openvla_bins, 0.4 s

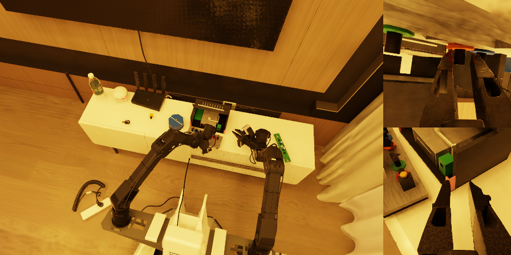R 249 26 1401, -61 -47 64, 77 -54 34, 15. L 51 26 1462, -7 -32 94, -98 21 0, 14. Camera 1320, 1 -51 -86

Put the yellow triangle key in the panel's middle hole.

128 128 128 128 128 128 37 114 121 98 131 140 97 36
